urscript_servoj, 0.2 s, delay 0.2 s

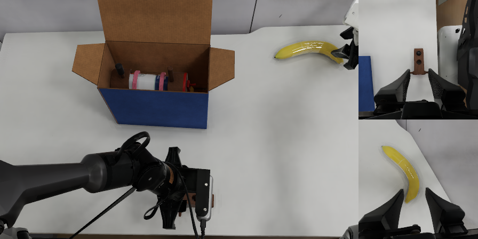R joints -23 141 -114 36 54 -103, 543 -408 63, 41 35 -84, 85 -49 21, 51. L joints -59 98 -48 -15 30 46, 138 10 92, -2 -30 -96, -100 5 0, 44. Camera -11 -21 851, 40 5 -92, 1 -100 -5
servoj([-0.3975, 2.4543, -1.9816, 0.6344, 0.9485, -1.8058]) # right
rq_move(126) # right
servoj([-1.0266, 1.7069, -0.8331, -0.2539, 0.5296, 0.8002]) # left
rq_move(142) # left

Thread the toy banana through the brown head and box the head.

servoj([-0.3761, 2.5045, -2.0395, 0.5957, 0.9531, -1.7436]) # right
rq_move(125) # right
servoj([-1.0545, 1.7810, -0.8745, -0.1957, 0.5324, 0.7238]) # left
rq_move(140) # left
